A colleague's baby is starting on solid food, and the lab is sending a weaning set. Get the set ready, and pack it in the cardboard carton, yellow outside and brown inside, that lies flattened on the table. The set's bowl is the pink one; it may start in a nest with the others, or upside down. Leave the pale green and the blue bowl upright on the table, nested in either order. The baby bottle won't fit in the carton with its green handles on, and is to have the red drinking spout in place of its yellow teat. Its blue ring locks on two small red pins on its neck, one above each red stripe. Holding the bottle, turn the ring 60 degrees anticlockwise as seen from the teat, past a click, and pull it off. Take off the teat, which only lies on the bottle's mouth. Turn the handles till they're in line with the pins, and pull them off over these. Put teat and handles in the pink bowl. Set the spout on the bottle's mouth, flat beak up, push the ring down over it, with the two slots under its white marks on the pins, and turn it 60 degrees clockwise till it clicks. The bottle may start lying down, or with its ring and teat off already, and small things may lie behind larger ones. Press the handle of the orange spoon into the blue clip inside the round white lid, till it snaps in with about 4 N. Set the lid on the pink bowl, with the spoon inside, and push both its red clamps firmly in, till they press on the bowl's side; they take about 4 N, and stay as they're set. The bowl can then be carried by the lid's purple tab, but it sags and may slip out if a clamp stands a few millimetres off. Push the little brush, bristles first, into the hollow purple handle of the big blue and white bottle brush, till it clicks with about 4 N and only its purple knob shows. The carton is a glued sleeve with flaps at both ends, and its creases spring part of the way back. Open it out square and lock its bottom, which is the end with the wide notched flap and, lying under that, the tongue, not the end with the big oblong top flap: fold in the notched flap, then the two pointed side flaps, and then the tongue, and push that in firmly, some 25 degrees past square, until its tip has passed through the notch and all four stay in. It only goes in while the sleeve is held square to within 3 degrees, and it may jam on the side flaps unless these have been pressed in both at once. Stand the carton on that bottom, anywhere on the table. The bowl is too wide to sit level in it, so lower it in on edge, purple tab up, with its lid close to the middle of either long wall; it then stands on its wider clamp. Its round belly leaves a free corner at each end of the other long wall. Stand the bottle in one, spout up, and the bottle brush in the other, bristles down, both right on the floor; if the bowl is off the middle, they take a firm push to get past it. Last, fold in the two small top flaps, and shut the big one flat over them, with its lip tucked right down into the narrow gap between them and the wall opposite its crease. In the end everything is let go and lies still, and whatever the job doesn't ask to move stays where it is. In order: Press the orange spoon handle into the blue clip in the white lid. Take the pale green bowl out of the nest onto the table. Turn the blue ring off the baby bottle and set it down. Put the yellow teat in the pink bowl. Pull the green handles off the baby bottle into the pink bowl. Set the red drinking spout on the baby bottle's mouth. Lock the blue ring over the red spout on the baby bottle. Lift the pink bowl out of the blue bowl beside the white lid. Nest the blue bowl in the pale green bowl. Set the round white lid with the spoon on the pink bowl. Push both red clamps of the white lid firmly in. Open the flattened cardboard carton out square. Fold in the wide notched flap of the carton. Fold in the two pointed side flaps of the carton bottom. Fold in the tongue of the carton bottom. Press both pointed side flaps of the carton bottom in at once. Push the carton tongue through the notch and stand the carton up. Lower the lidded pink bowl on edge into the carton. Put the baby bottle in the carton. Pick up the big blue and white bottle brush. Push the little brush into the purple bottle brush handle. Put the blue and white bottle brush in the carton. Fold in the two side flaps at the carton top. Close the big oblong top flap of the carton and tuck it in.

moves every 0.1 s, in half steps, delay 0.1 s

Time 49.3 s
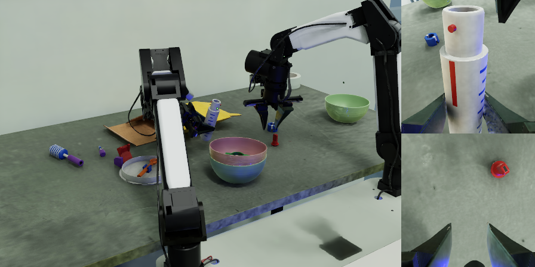C523 R548629568497599516598501517030 L507628571584541536530521407033

R522514553504588501500
R523512548504588499500
R521510540503578497500
R520510535503570497500
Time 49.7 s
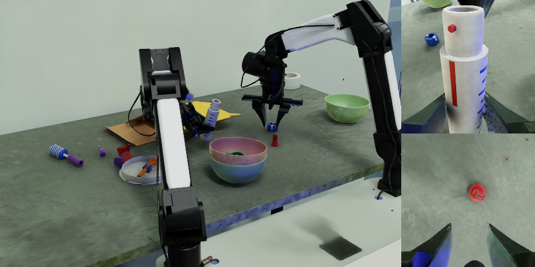C523 R550632579505598518594502465030 L507628571584541536530521407033

R516506519502544498500
R513502505501520496500
R508500498501506496500
R505500497
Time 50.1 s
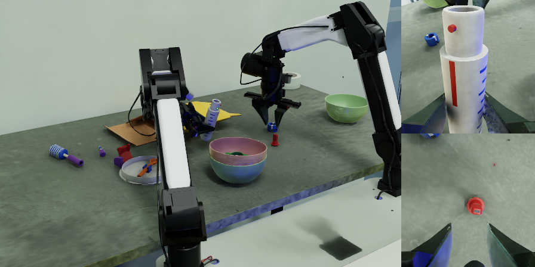C523 R552633583509598518583503444030 L507628571584541536530521407033

R505500497
R508502498
R506502499
hold
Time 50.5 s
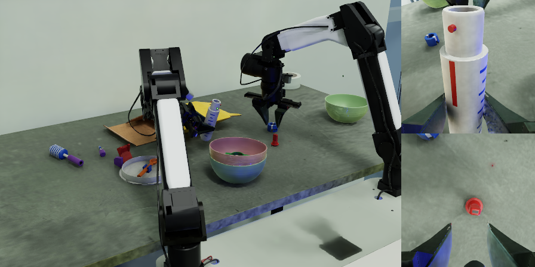C523 R552633582510598518582502443030 L507628571584541536530521407033

hold
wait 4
R502508502500514500500
R507518503500528500500
R511534506498538500500
